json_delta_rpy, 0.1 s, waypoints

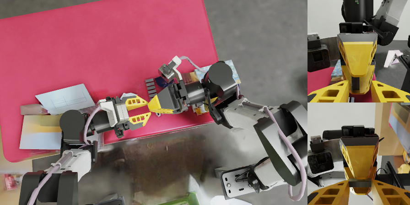R 254 4 175, -7 100 -1, -1 -1 -100, 24. L 250 26 174, 4 -100 0, -100 -4 2, 22. Camera 111 36 959, 19 -5 -98, -23 -97 0

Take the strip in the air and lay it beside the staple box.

{"right": {"position": {"x": -0.7, "y": 0.1, "z": 0.5}, "rotation": {"roll": 0.2, "pitch": 0.2, "yaw": 0.1}, "grip": 0.19}, "left": {"position": {"x": 4.0, "y": 0.3, "z": 0.5}, "rotation": {"roll": 0.2, "pitch": -0.4, "yaw": 1.5}}}
